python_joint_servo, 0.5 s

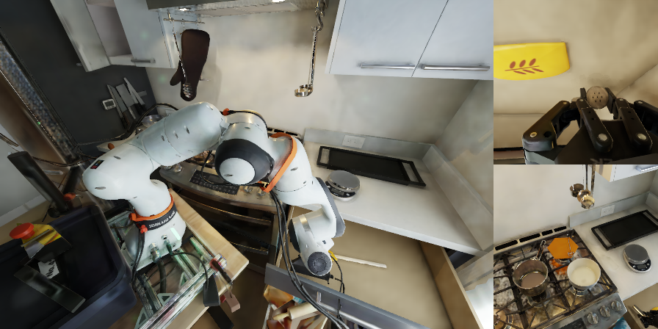R joints -56 62 5 -100 75 138 -151, 448 -378 -146, 60 35 -72, -47 88 3, 32. Camera -74 -518 648, 58 57 -59, 69 -73 -2
arm.servo_j([-0.986, 1.087, 0.093, -1.737, 1.311, 2.416, -2.631])
arm.gripper.move(0.032)

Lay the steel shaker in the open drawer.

arm.servo_j([-1.021, 1.122, 0.131, -1.705, 1.299, 2.435, -2.663])
arm.gripper.move(0.000)
